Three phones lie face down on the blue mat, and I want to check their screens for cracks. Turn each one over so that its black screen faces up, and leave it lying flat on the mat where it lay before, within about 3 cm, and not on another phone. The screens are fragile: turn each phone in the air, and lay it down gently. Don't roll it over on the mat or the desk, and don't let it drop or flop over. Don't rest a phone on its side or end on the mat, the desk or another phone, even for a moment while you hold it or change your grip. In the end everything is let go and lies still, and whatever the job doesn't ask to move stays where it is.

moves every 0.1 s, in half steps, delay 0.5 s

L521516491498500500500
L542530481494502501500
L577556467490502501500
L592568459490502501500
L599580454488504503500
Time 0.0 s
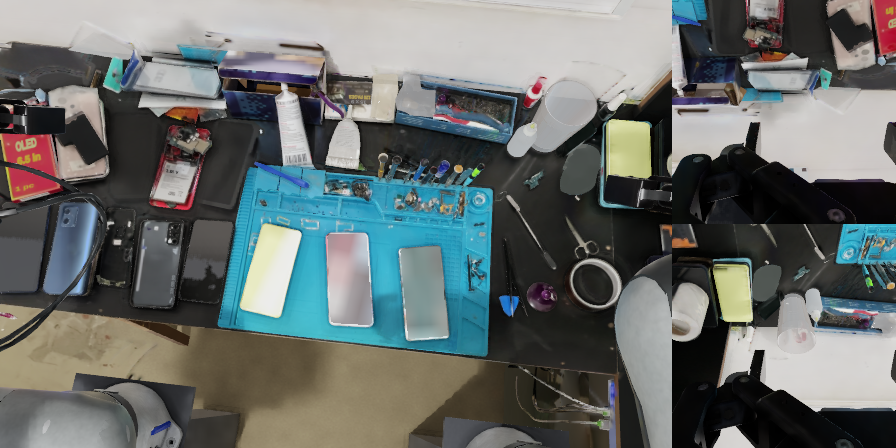C572 R590650309504589545401499511088e559603163 L412646332504588547401498512088e408603181

L596580457488504501500
L594580461486502502500
L594582463486502502500
L591588465484504502500
L587590466484504502500
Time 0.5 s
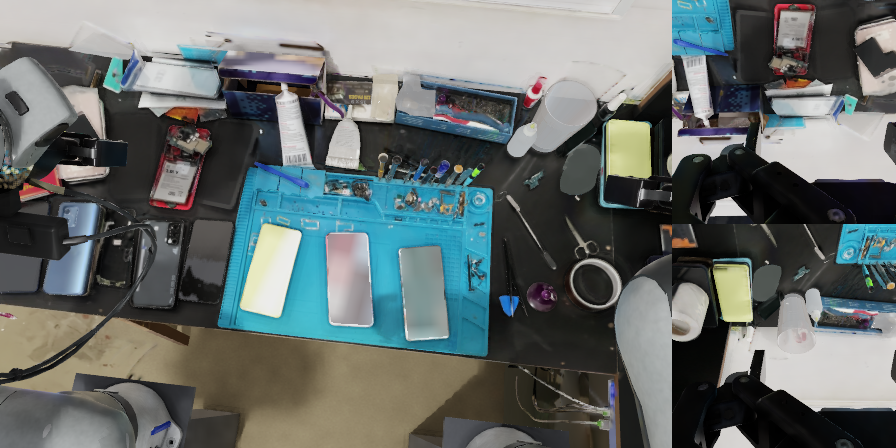C572 R590650309504589545401499511088e559603163 L428659324504591540401498514088e406604180

L583596466482504502500
L581598468482504504500
L571606474480506502500
L566610476478506503500
L545598485478506503500
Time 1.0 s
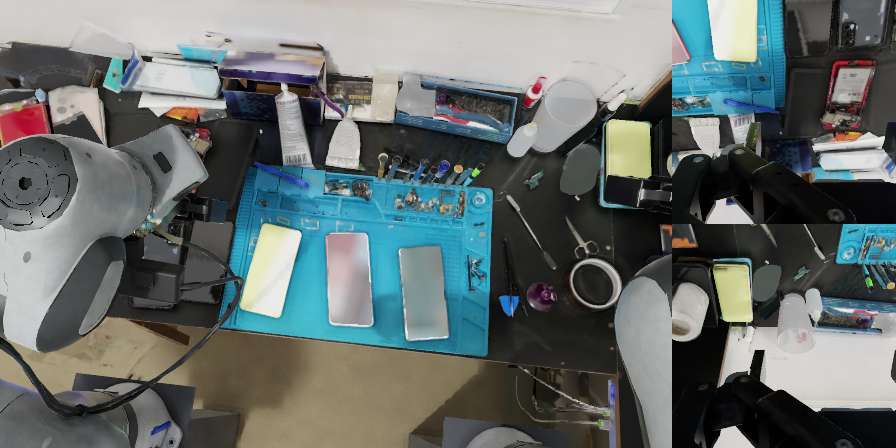C572 R590650309504589545401499511088e559603163 L452681313503596527402498518088e403597188

L529580493482504502500
L512552499488502501500
L504538500492502501500
L502516500
L500504502
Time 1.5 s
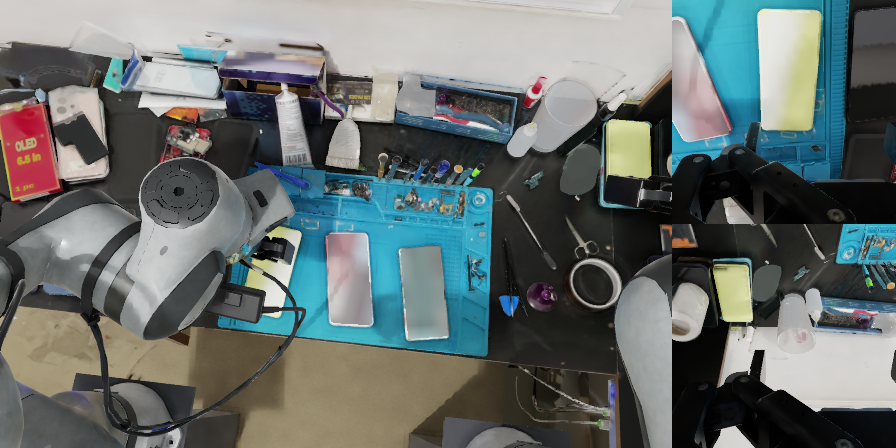C572 R590650309504589545401499511088e559603163 L469708305501600509403499524088e412580215

hold
hold
hold
L500524496
L501548490
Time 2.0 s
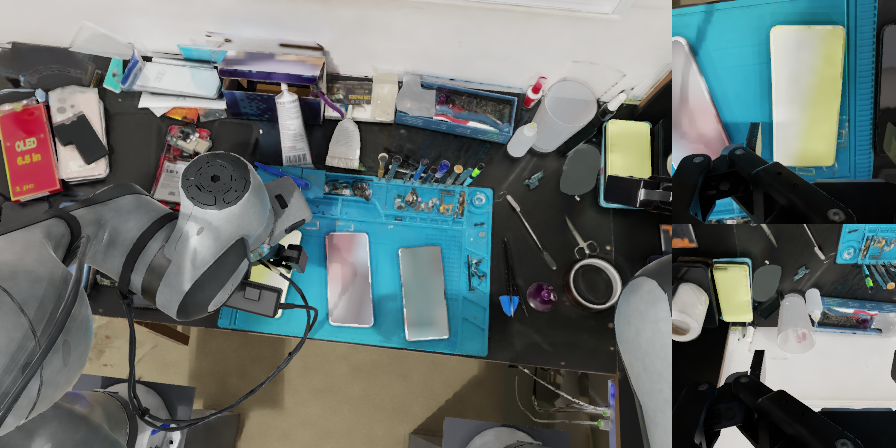C572 R590650309504589545401499511088e559603163 L472719304500600500403500525088e421576234

L501574488500498500500
L503580492
L502568498
L502554498500498500500
L502534502
L502524502
L502516502
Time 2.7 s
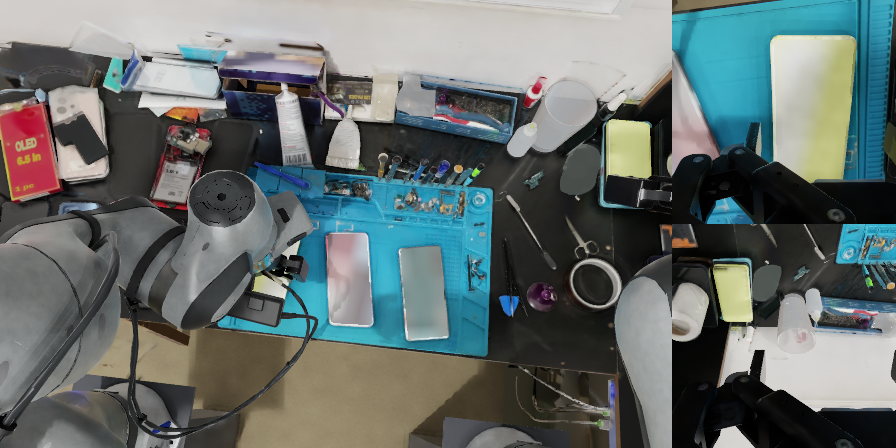C572 R590650309504589545401499511088e559603163 L472729302500600500403500525088e426576244

L500512500
L502506500500500500465
L502502500500500500465
L502502500500500500468
L500502500500498500479
